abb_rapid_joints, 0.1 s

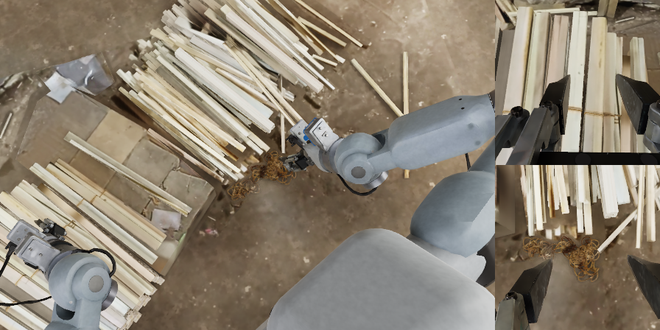R joints -22 11 -60 127 92 -10 45, 339 -266 245, 50 5 -87, 11 -99 0, 69. L joints 40 -35 9 -117 -97 22 -71, 536 303 374, 69 21 -69, 30 -95 1, 41. Camera 117 66 1437, 21 -18 -96, -65 -76 0
T_ROB_R: MoveAbsJ [-22.4,11.3,-60.1,127.2,92.4,-9.8,45.2], vmax, fine, tool0;
T_ROB_R: g_MoveTo 69.2;
T_ROB_L: MoveAbsJ [40.4,-34.7,8.8,-116.9,-96.8,22.2,-71.3], vmax, fine, tool0;
T_ROB_L: g_MoveTo 40.7;

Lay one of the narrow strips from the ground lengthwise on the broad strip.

T_ROB_R: MoveAbsJ [-25.3,-1.2,-62.6,130.5,88.3,-5.1,36.7], vmax, fine, tool0;
T_ROB_R: g_MoveTo 69.8;
T_ROB_L: g_MoveTo 41.2;
